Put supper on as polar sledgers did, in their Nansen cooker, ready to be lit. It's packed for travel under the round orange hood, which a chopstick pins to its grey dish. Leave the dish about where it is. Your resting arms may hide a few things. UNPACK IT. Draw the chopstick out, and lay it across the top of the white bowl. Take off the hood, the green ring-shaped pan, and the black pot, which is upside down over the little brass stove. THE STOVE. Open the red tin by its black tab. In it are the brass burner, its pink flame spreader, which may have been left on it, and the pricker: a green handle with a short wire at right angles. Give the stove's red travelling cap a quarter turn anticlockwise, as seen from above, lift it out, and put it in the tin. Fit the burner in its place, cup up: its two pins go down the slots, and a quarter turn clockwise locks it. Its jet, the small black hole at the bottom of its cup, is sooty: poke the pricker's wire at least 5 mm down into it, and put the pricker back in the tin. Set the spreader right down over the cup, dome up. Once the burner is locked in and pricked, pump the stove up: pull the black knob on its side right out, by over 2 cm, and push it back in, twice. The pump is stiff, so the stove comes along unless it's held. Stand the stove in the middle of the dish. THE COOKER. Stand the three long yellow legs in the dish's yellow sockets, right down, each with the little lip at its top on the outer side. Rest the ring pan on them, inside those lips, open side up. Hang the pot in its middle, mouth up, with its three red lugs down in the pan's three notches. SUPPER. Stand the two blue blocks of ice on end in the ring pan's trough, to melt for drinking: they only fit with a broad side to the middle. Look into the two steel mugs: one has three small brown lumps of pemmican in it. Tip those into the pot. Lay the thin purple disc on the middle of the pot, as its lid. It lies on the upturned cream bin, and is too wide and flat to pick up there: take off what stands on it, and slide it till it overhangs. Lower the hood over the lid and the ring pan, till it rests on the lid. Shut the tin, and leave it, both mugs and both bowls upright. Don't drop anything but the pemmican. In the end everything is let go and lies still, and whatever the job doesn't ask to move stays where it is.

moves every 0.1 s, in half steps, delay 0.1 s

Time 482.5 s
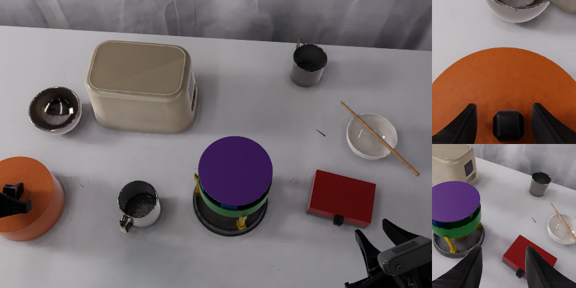C564 R556662295471552580593495536036 L391721333509573568599498489045

L502508496
L504508496
L504508496496502502460
L504508494496502502460
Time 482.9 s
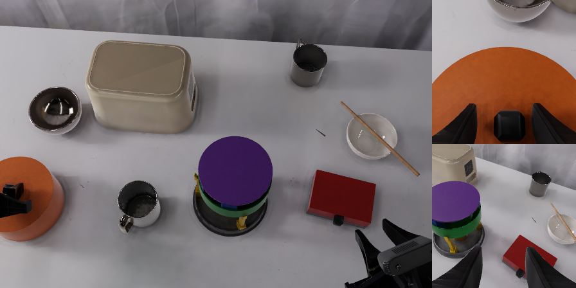C564 R556662295471552580593495536036 L391721334509572568599498489030

L504508496498502502470
L502508496498502502477
L502508494496502502477
L502508494496502502477
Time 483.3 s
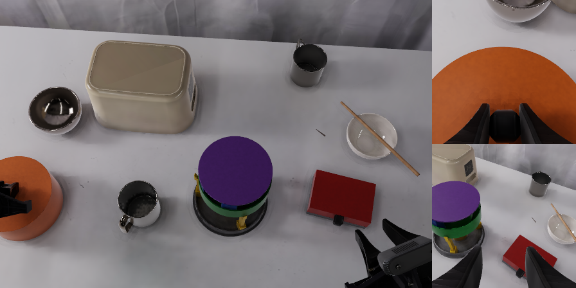C564 R556662295471552580593495536036 L391721334509572568599498489024

L504494494
L502480494
L504482496
L504486498
L504486500
